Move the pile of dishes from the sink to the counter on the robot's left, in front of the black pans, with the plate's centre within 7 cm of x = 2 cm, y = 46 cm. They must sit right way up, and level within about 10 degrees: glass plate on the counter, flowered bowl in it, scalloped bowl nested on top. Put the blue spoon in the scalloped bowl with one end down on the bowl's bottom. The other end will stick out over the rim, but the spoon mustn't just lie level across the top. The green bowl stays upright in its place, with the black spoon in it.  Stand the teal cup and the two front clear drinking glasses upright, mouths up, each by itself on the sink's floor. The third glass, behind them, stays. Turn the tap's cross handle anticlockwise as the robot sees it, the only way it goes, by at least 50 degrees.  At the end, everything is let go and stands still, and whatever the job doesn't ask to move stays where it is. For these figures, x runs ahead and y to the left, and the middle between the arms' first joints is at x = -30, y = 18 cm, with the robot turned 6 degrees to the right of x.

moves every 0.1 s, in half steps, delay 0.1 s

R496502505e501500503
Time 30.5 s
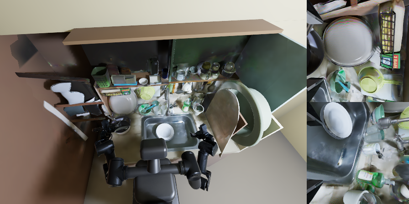C552 R596779378462556573589501546107e580773271 L409746393521526594598501478107e421776284

R482506516500498506500e502502512
R464510535500494515500e504502526
R446514551500492520500e506502537
R429516561497488523500e508502549
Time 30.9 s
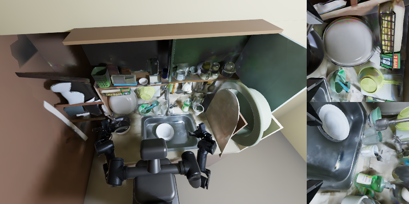C552 R591781383456553572588507548107e580773274 L409746393521526594598501478107e421776284

R410518568495486526500e509500560
R398520576492486529500e510496569
R385524571486484529500e511492576
R379524566482482527500e511488581
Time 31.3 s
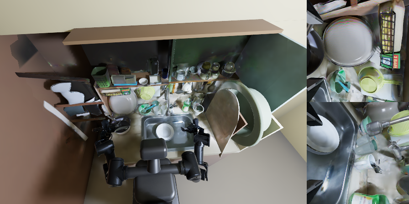C552 R575785395442547566581525554107e581773284 L409746393521526594598501478107e421776284

R376528558479480524500e510482585
R378532546473480519500e511476587
R386536532468482515500e514470586
R401538519466484508500e512464583
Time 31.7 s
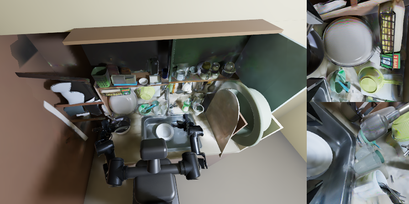C552 R546793407424544547565551557107e584769302 L409746393521526594598501478107e421776284

R420544505462486501500e512458579
R441546497460488496500e513454577
R465546490461490490500e515450573
R489542485462494486500e513446566
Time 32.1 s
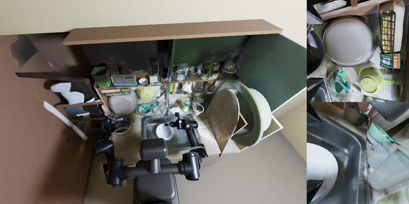C552 R530803406420553526559567545107e586761318 L409746393521526594598501478107e421776284

R514538482462498482500e514446558
R532534481465500481500e514446554
R546524485469502480500e514446545
R556518485472506479500e514450539
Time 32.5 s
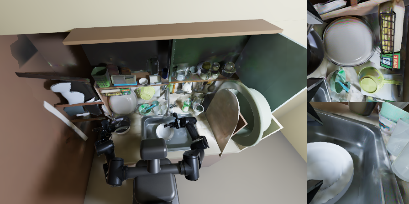C552 R532811401426567508566570527107e589751329 L409746393521526594598501478107e421776284

R559508490475508481500e512452533
R560504491479508482500e510458528
R555500493482508486500e508464521
R547496496487506490500e506470518
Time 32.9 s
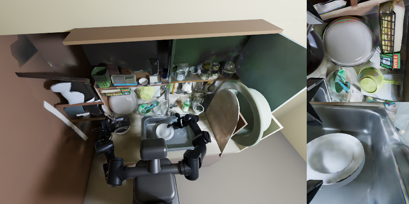C552 R543813397435576499575565511107e591742335 L409746393521526594598501478107e421776284

R536496498491504492500e505478513
R522496500495504496500e503486508
R511498500e503494503
R504500500
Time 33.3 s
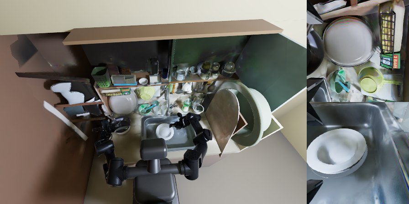C552 R549812397438578496578562505107e592738337 L409746393521526594598501478107e421776284

hold
hold
hold
L503502503e500500500
L511504509499502497500e500500504
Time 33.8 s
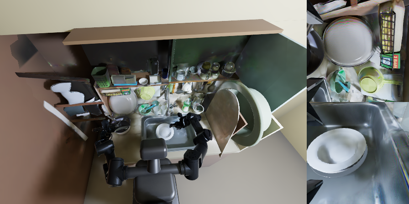C552 R549812397438578496578562505107e593738337 L409746393521526594598501478107e421776284

L526510520498506495500e501500509
L538514529499508491500e502500512
L552516535498512488500e505498515
L563522540497512488500e504498521
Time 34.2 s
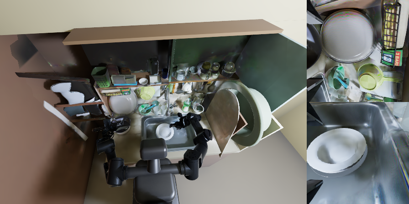C552 R549812397438579496578562505107e593738337 L415748398526526593596496474107e421776286

L578522546497514486500e505498524
L589526546494516482500e506496526
L597528548493516480500e506496531
L607530545492516479500e506494533
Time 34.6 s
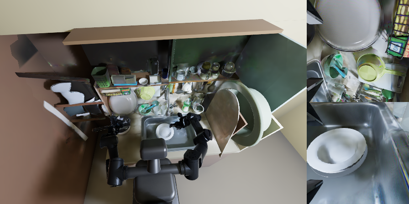C552 R549812397438579496578562505107e593738337 L431753407539525589592484465107e422775290

L614534539488518477500e508494534
L620534534485518479500e509492536
L621536527483516480500e508490538
L624538520479514478500e509490536
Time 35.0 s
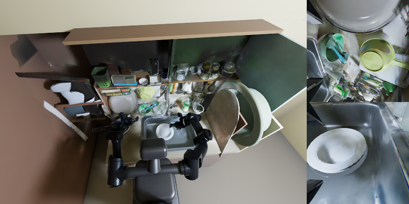C552 R549812397438579496578562505107e593738337 L455760414553525581583466457107e423774297

L621544512474512478500e509488536
L618548504471512481500e508488538
L612552497469512485500e510486539
L604556490466512488500e510486537
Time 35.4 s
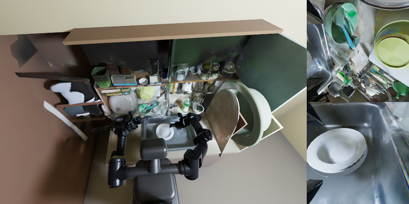C552 R549812397438579496578562505107e593738337 L480769416564531571573445459107e425772304

L595560481463510491500e509486536
L586564478461508494500e508484534
L575568471461506499500e508484532
L562570467460504503500e507486529
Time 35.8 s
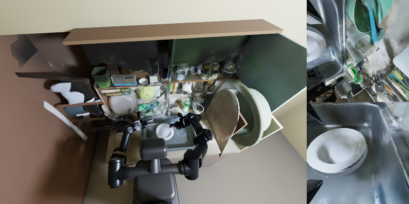C552 R549812397438579496578562505107e593738337 L499782412570544556566430473107e427769311

L551570463459504504500e507484529
L538568462462504508500e506484526
L527566462463504510500e507484525
L518562462465502511500e505486524
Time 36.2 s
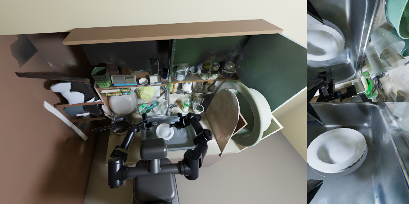C552 R549812397438579496578562505107e593738337 L508796403569561539568427493107e428766316

L512554466467502510500e507486520
L506550466471502512500e505488519
L500542470474500511500e505490515
L496536474478502510500e503490512
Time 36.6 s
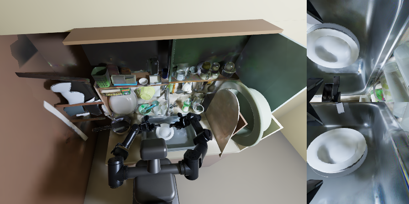C552 R549812397438579496578562505107e593738337 L510807396565573522573433509107e429763320

L494530482483500508500e502492512
L497518486489500506500e501494507
L498512490494500504500e500496504
L496506498e501498503
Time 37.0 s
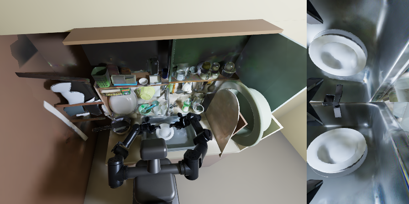C552 R549812397438579496578562505107e593738337 L510812392561578514577438516107e430762322

L497504501
hold
hold
hold
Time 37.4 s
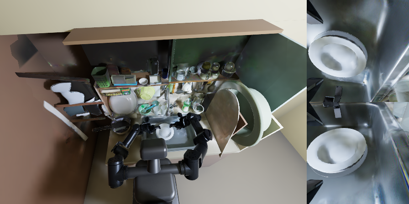C552 R549812397438579496578562505107e593738337 L509812392560579513577438516107e429762322

hold
R508506501498500499494 L498510499500500500494
R518512503499498497494 L494522500500500500494
R520514504501498498488 L493526497497502501488
R512518503500500500488 L491528496497502501488e487490510
R511526500500500500488 L491526501499500502488e483488510
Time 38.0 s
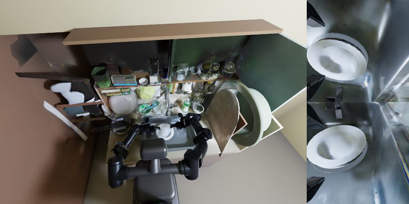C552 R552815397439579496579562505097e592737338 L509816391561578512576438516096e429762322

R506528500500500500488e494492508 L487530499500500504488
R504520500499500497488e496490509 L492522499501500503488
R515522500500500496488 L492522499499500502488
R509524504500500500488 L494524500500500500488
